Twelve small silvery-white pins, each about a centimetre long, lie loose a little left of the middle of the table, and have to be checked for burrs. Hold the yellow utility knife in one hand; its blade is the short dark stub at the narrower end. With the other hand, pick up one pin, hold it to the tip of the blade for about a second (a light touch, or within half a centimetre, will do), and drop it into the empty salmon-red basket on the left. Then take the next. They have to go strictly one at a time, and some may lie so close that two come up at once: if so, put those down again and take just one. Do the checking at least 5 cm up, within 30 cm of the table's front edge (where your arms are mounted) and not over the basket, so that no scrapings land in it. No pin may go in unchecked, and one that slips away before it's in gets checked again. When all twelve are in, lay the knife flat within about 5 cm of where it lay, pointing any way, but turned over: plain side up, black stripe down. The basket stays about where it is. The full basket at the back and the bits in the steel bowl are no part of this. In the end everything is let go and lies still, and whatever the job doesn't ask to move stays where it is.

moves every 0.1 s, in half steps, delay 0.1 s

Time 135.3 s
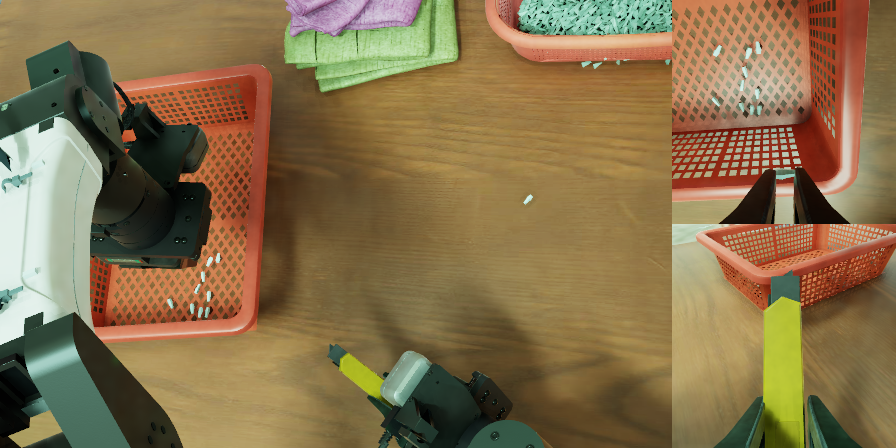C561 R455693298422526557559500581019 L412681330498600503599502487009

L440594522489494493492
L465576507489500495514
L480556501493502495512
L499486508500504498509
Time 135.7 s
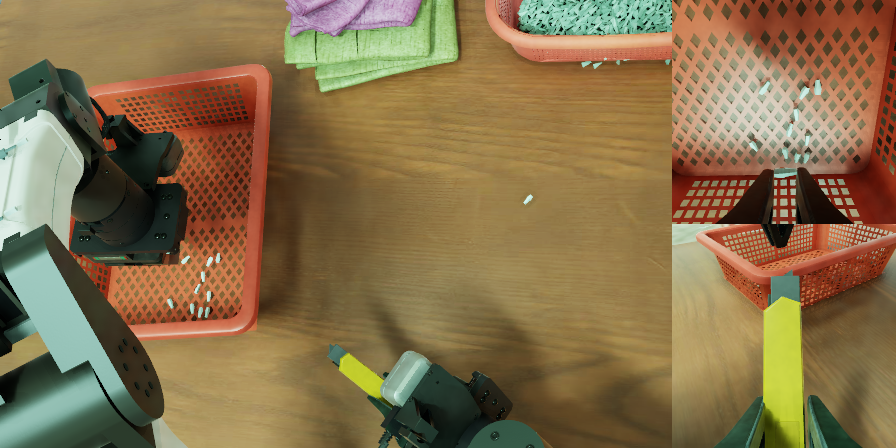C561 R455693298422526557559500581019 L403693335499600501600501491016

L512428516506506501500
L542396525510508503500
L566376537517510504500
L606392536514520502500
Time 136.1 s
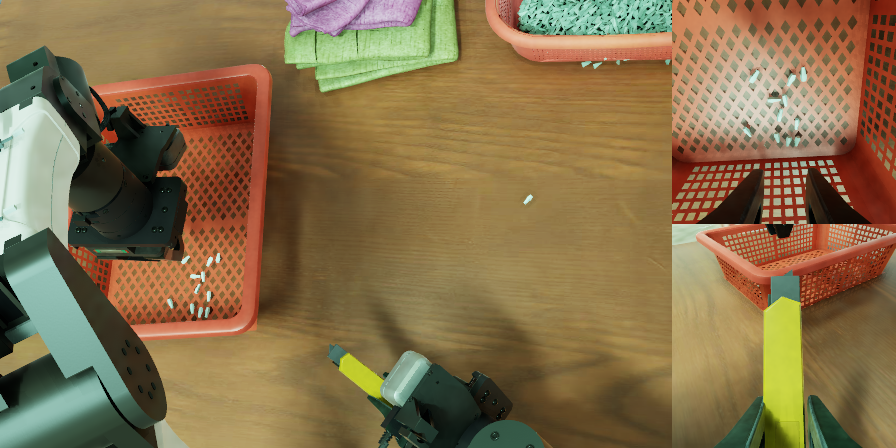C561 R455693298422526557559500581019 L407686334500600499599500486020

L626418537512526502500
L642466535504530499500
L646496534498530498500
L647510542502528498500
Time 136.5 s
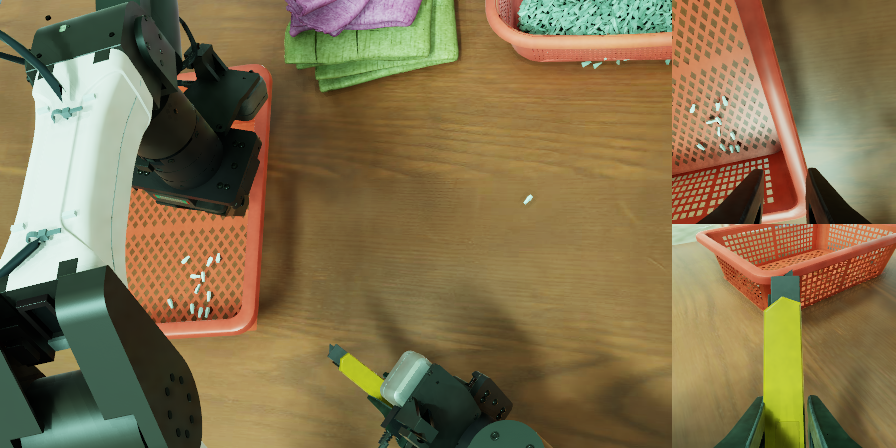C561 R455693298422526557559500581019 L429676339499600502594502466020

L649518552504528497500
L650530546504528497500
L651534542504530497500
L648544534500534500500
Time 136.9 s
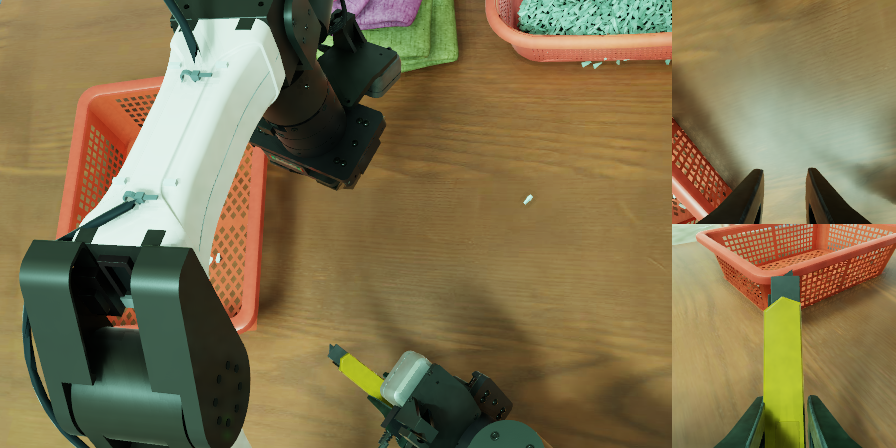C561 R455693298422526557559500581019 L454680344500600503584502446020

L646554534500540500500
L638570533500522498500
L631582530500506498500
L594608511492494503500
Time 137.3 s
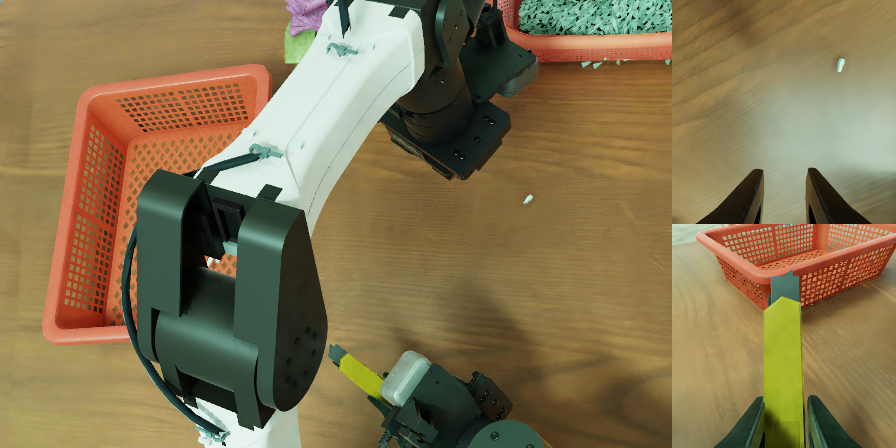C561 R455693298422526557559500581019 L479689348501600504572502430020

L563628491485490506500
L529606488487494508500
L511578490489498506500
L501548492492500503500
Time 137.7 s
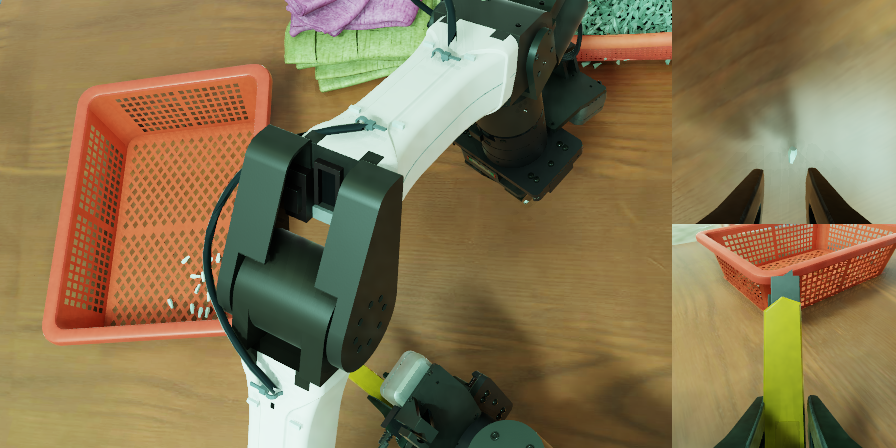C561 R455693298422526557559500581019 L489706348499600500571500430020

L501536494
L501526494496498503500
L501516496498498502500
L501514496
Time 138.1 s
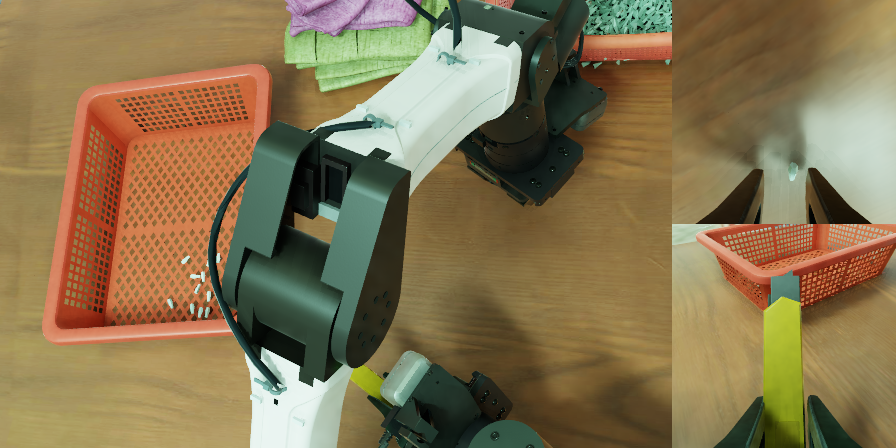C561 R455693298422526557559500581019 L490708349500600500571500430020

L501514494
L501512494
L499512496
L499512496
L499512496
L499512496
L499512496
L499510496
L499510496
L499510496
L499510496
L499510496
L499510496
L500510498
L502510498
L500510498
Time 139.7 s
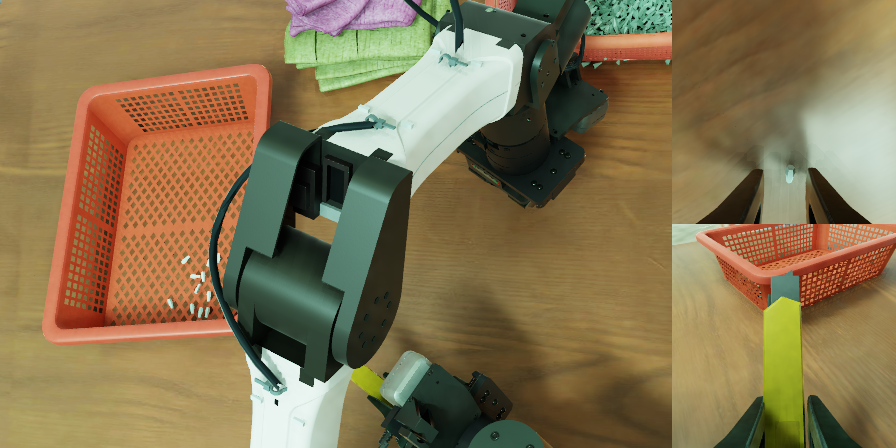C561 R455693298422526557559500581019 L490708348500600500571500430020

L500510498
L500510498
L500510498
L500510498
L500510498
L500508498
hold
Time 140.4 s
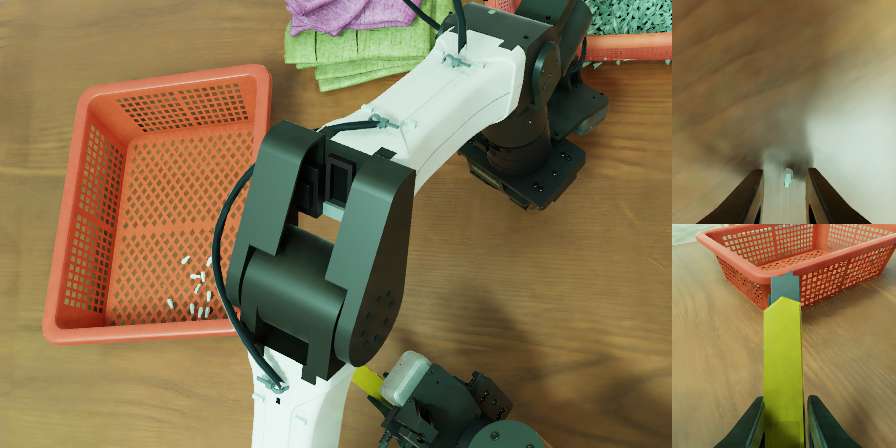C561 R455693298422526557559500581019 L490709348499600499571500430020

hold
hold
L500500500498500500480
L500500500498500500480
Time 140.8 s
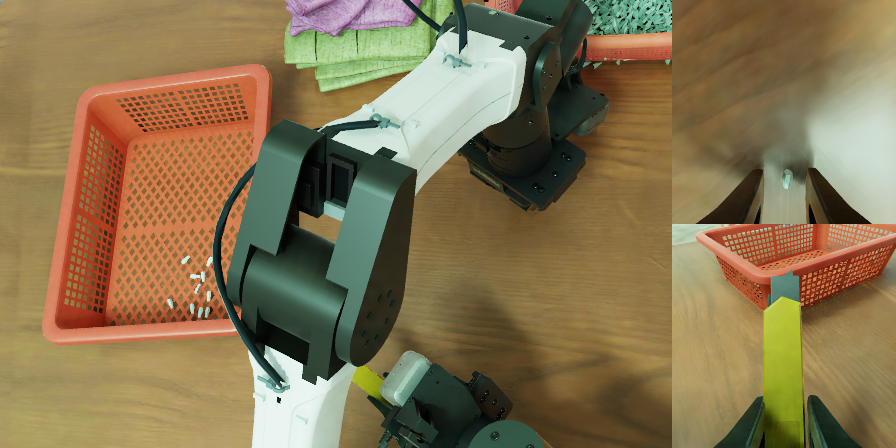C561 R455693298422526557559500581019 L490710348499600499571500430013

L500500502500500500495
L501498504
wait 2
L491448511505498495497
L481396521511494492497
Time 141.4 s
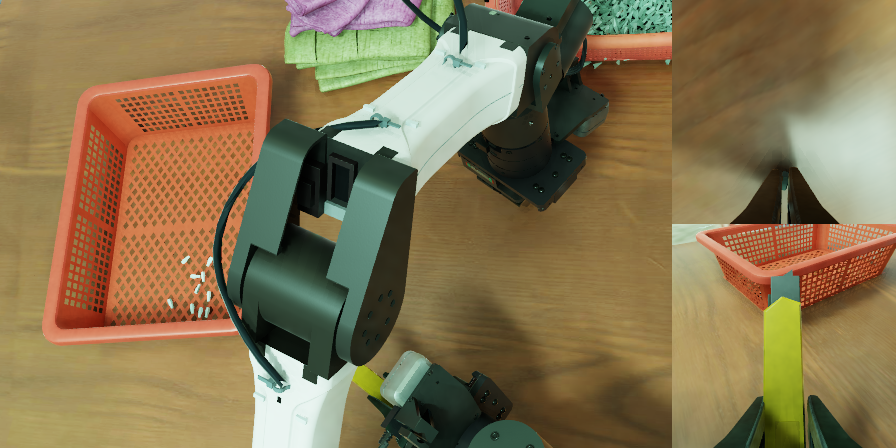C561 R455693298422526557559500581019 L490710348499600499571500430004

L455376484507492495497
L436358460511488494497
L414360431511486494497
L401378413508484497497
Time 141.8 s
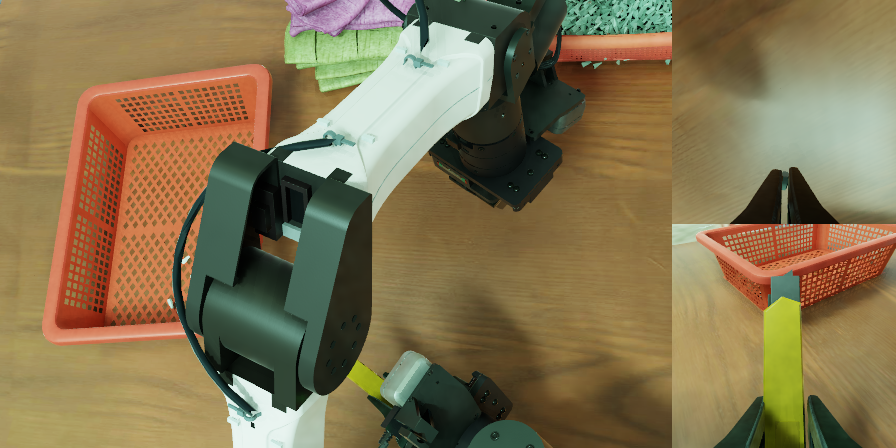C561 R455693298422526557559500581019 L483696341498600497574500432004

L394400404506484497497
L391410400508484497497
L390422394508486497497
L390432392508488497497
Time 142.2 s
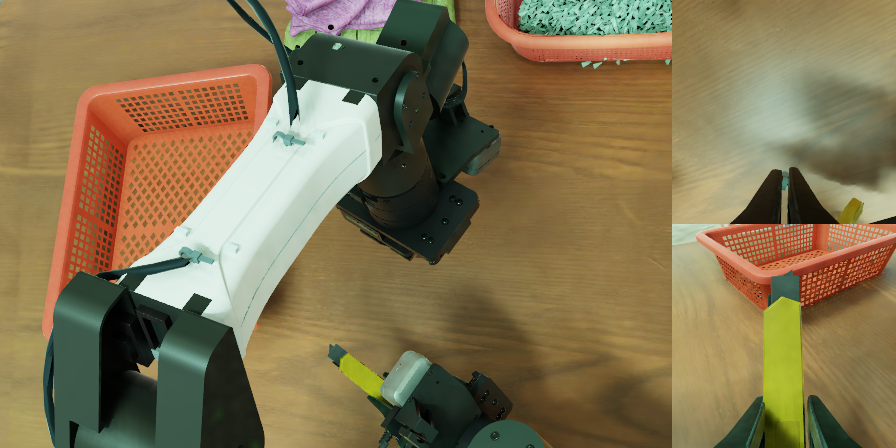C561 R455693298422526557559500581019 L466682324498600497579500439004

L401456401506494497497
L413476411506500497497
L442496445508506497497
L464504475512508496497
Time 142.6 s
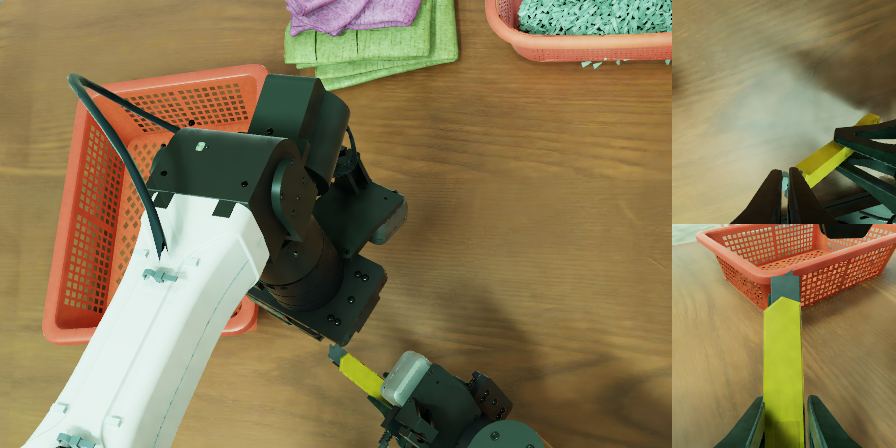C561 R455693298422526557559500581019 L450676307499600499584500445004

L488514489504510499497
L501518494498512500497
L503512495498510500497
L502506498498506500497
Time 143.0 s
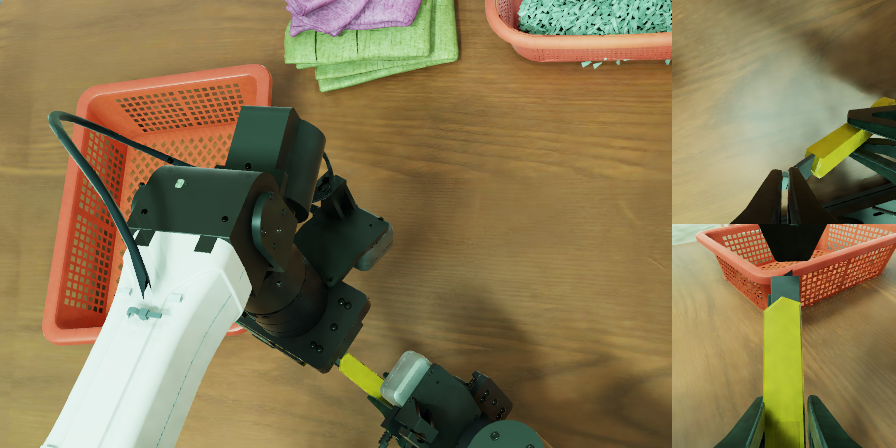C561 R455693298422526557559500581019 L448678305499600499582500443004

hold
hold
hold
hold
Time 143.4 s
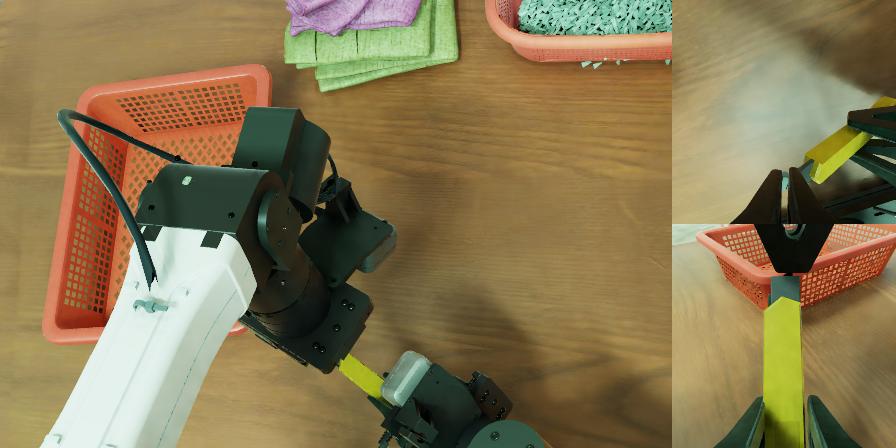C561 R455693298422526557559500581019 L448679305499600498582500442004

hold
hold
hold
hold
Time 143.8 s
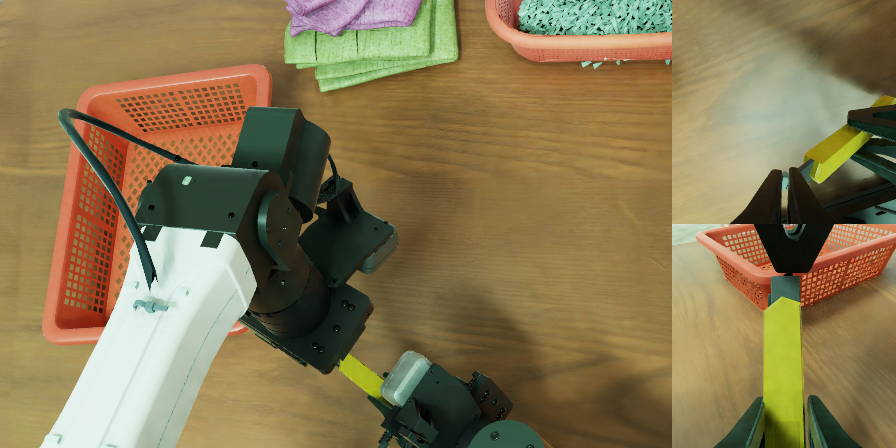C561 R455693298422526557559500581019 L448679305499600498581500441004

hold
hold
hold
hold
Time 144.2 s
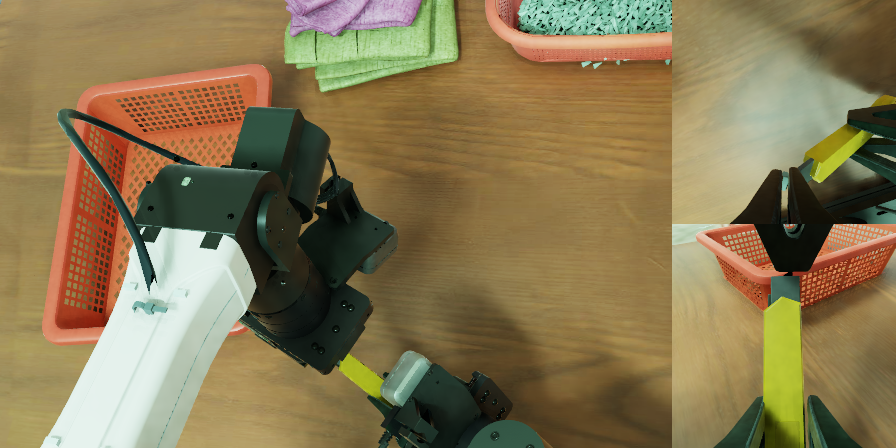C561 R455693298422526557559500581019 L448679305499600499581500441004

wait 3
L500500498500488500497
L500500500500474500497
L500500500500468500497
L500502500500466500497
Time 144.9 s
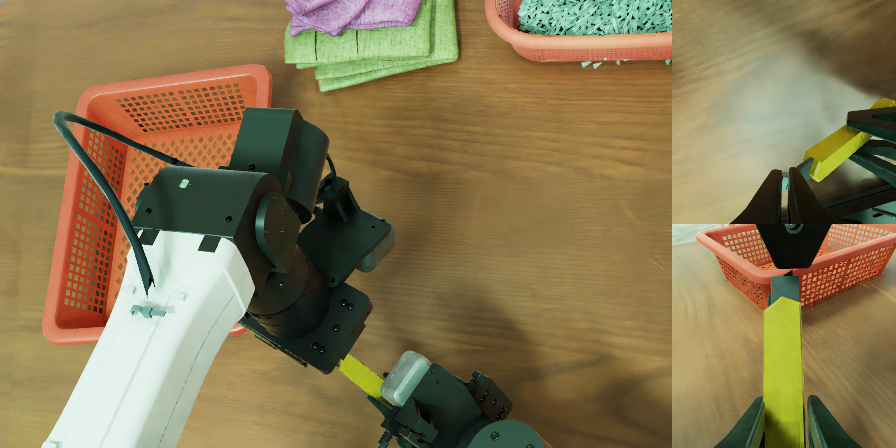C561 R455693298422526557559500581019 L448679305499600499583500445004

L500502500500466500497
L500502498500466500497
L481478511502472500497
L461454524504478499497
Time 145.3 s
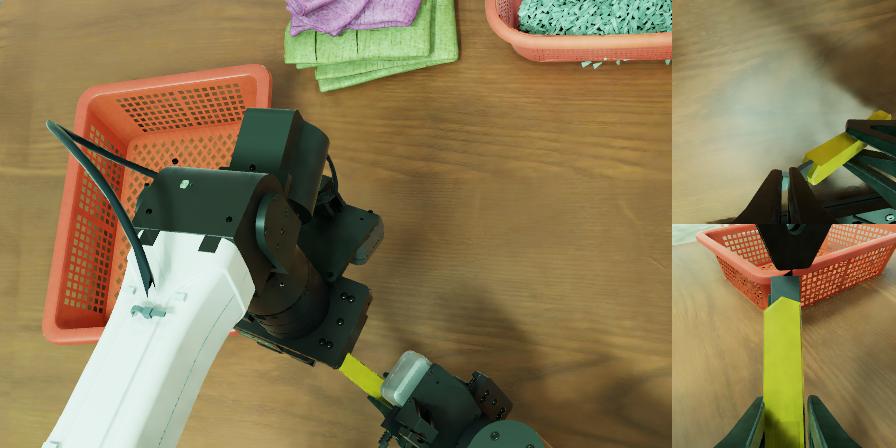C561 R455693298422526557559500581019 L448679305499600499590500457004

L430450562510478499497
L409460601516478498497
L392492608508480501497
L386510607504482501497
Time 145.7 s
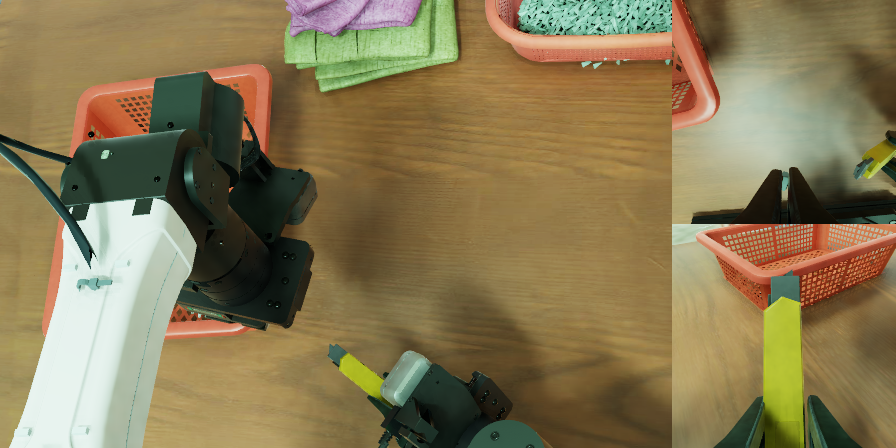C561 R455693298422526557559500581019 L436673313499600502596501471004

L385524603502482500497
L383530601502480500497
L386546596502480500497
L390560592504480499497
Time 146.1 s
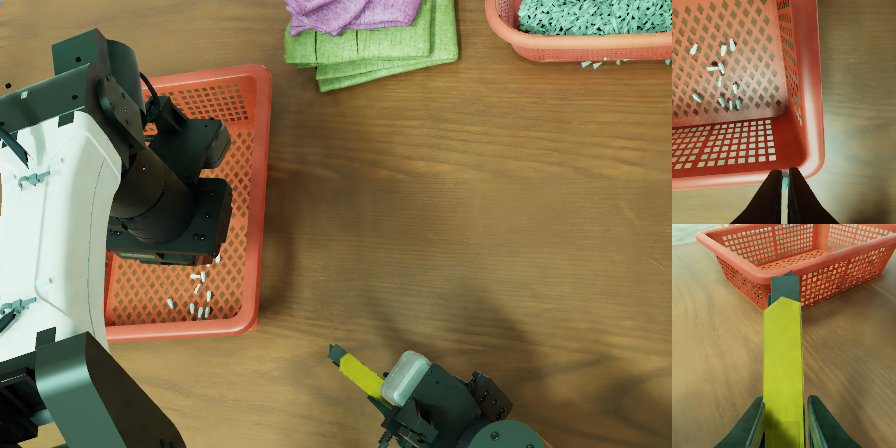C561 R455693298422526557559500581019 L418678329499600502599502484004

L407570573502488500497
L423572557502494500497
L455568522495498497517
L475566495491500495517
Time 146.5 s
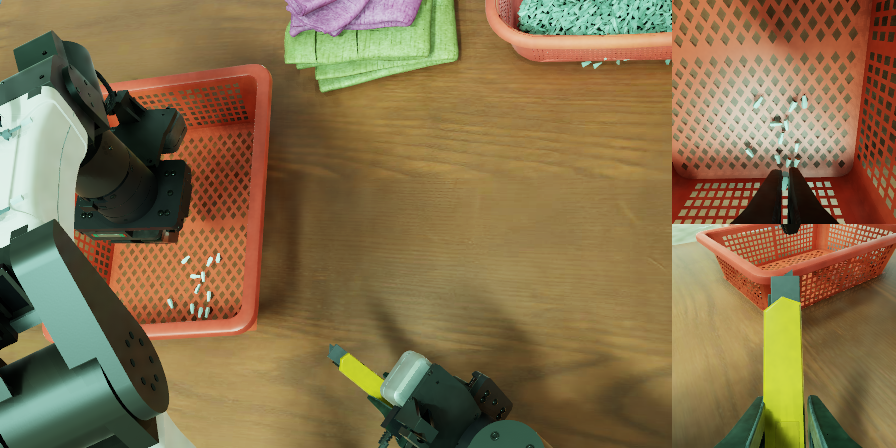C561 R455693298422526557559500581019 L404690339498600502600502491006

R523484505501504492490 L494498501500502498512
R544470510502508484490 L507442507506506501500
R588456526500516472490 L507402493508502501500
R621446542499524466490 L500370486515500504500
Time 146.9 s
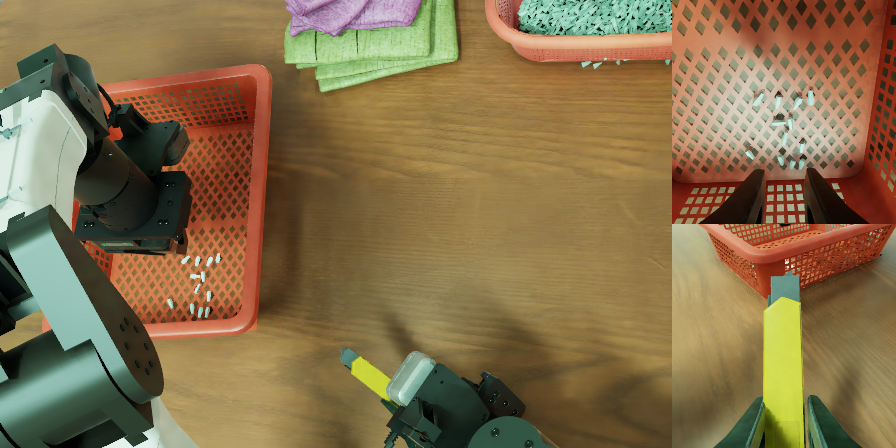C561 R460693297426535557560497580019 L404691337500600497599499490019

R633434558492530469490 L509386462510498503500
R626422565487530476490 L517418445506498501500
R630430567483528478490 L512436470508500501500
R628434567483524478490 L507442493510502503500
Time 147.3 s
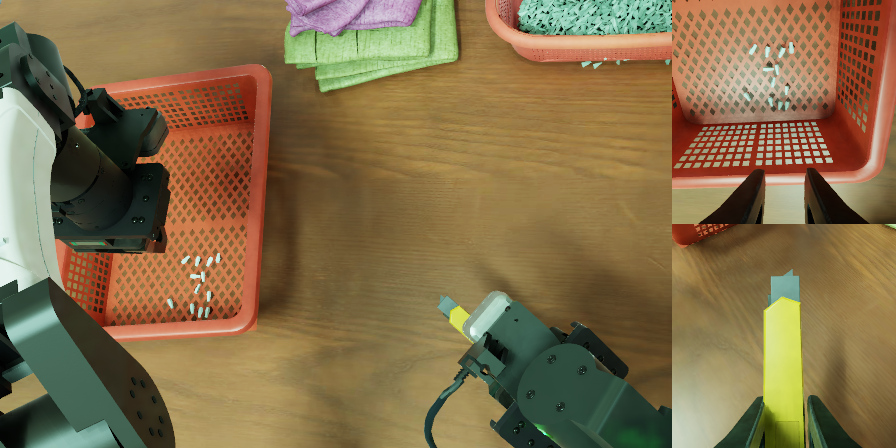C561 R484688305448558562571489570019 L407674329499600500599501489019

R630452565475520481490 L501486508504502499500
R630466561472520484490 L498520512498500498500
R628492561462518489490 L497524508
R627512559456518492490 L497522506
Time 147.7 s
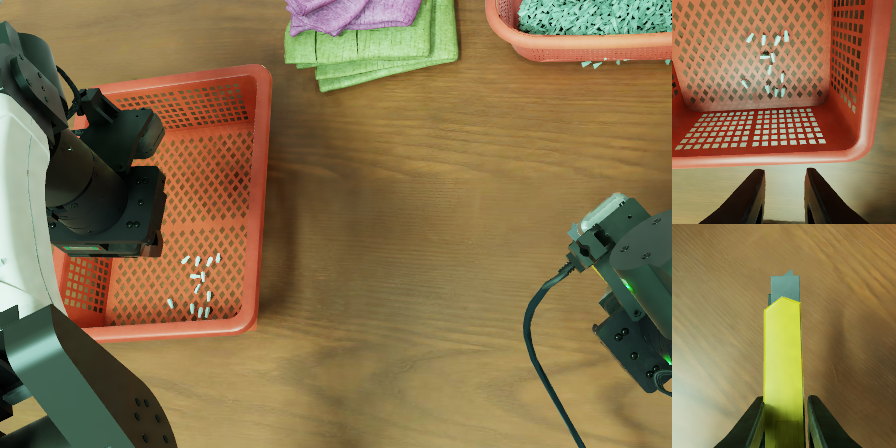C561 R511685315471578556582489557019 L408672328499600501599501489019

R622532562464512499490 L499520504495500497500
R619548558472506504490 L499518504
R592572536484496504490 L499518504
R565594517491488505490 L499518504
